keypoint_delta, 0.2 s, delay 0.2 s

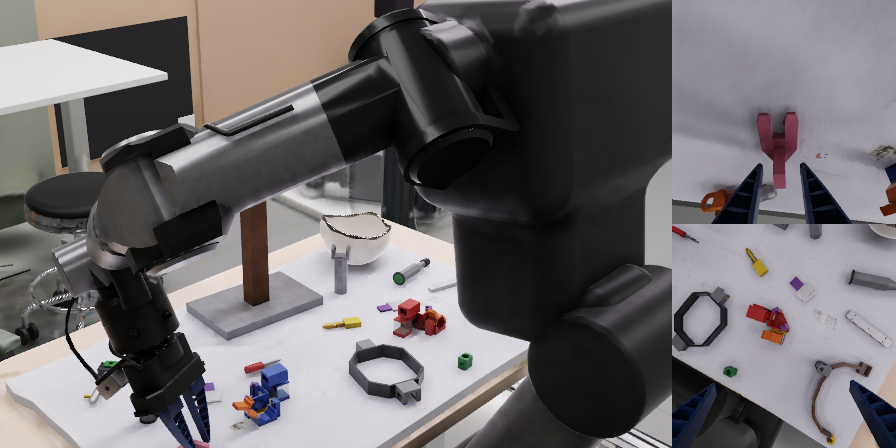R 227 544 1381, -37 92 -9, 31 22 93, 101. L -181 738 994, 34 93 -15, 38 1 92, 27. Camera 768, 0 40 92, 100 0 0

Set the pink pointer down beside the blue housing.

R500500500500500500500500500 L503510497499499495502499503
